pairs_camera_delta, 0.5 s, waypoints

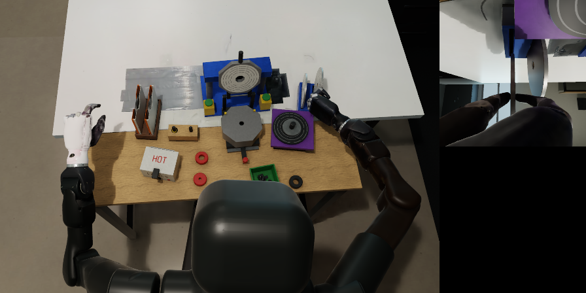R 326 -171 1231, 10 -59 80, -99 -11 5, 6, tips -19 91 179, -20 120 189, -27 87 128, -44 92 126, -64 97 121. L -337 -100 1062, 39 -57 72, -22 -82 -52, 27, tips -2 102 163, -4 153 169, 13 111 115, 30 104 112, 46 110 111. Camera 1180, 1 -40 -92

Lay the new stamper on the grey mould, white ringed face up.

R: position x=+11 y=+36 z=-138 rotation rx=+10.1 ry=-29.3 rz=+3.5 grip=-6 thumb thumb_x=+0 thumb_y=+0 thumb_z=+0 index index_x=+0 index_y=+1 index_z=+0 | L: position x=+0 y=+0 z=+0 grip=+5 thumb thumb_x=+0 thumb_y=+0 thumb_z=+0 index index_x=+0 index_y=+0 index_z=+0
